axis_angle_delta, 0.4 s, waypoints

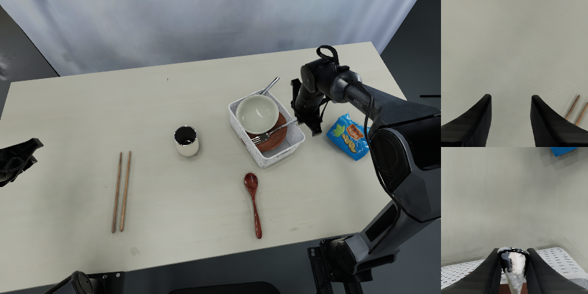R 372 -292 103, 15 -14 -98, -98 -13 -14, 18. L 288 410 184, 48 10 -87, 49 -86 17, 30. Camera -8 -2 718, 46 -6 -89, -14 -99 0

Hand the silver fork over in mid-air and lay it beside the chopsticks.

right position: -3.9 -1.2 4.9; rotation: -0.92 -0.22 0.33 4.1; gripper: 0.0
left position: 0.0 0.0 0.0; rotation: 0.08 -0.80 -0.60 0.1; gripper: 3.0
